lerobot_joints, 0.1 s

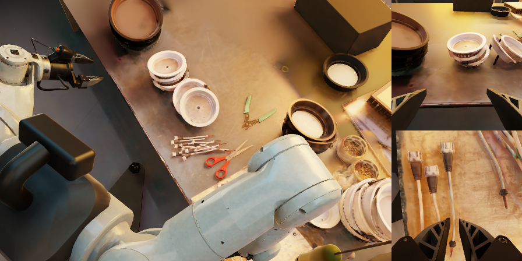R joints 32 -67 -108 -124 84 -8 -7, 216 -320 17, 3 6 -100, 92 -39 0, 11. L joints 101 -73 -139 -113 18 37 -83, 359 394 168, 75 -33 -57, -40 -92 1, 80. Camera 30 -289 1019, 37 28 -89, 60 -80 0
{"right_j1.pos": 31.9, "right_j2.pos": -66.9, "right_j3.pos": -108.2, "right_j4.pos": -123.7, "right_j5.pos": 83.5, "right_j6.pos": -8.0, "right_j7.pos": -7.1, "right_grip.pos": 14, "left_j1.pos": 100.6, "left_j2.pos": -73.4, "left_j3.pos": -139.1, "left_j4.pos": -113.4, "left_j5.pos": 17.7, "left_j6.pos": 37.3, "left_j7.pos": -82.9, "left_grip.pos": 100}

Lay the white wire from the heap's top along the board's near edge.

{"right_j1.pos": 31.8, "right_j2.pos": -66.9, "right_j3.pos": -108.2, "right_j4.pos": -123.5, "right_j5.pos": 83.6, "right_j6.pos": -8.0, "right_j7.pos": -6.9, "right_grip.pos": 22, "left_j1.pos": 100.6, "left_j2.pos": -73.4, "left_j3.pos": -139.1, "left_j4.pos": -113.4, "left_j5.pos": 17.7, "left_j6.pos": 37.3, "left_j7.pos": -82.9, "left_grip.pos": 100}
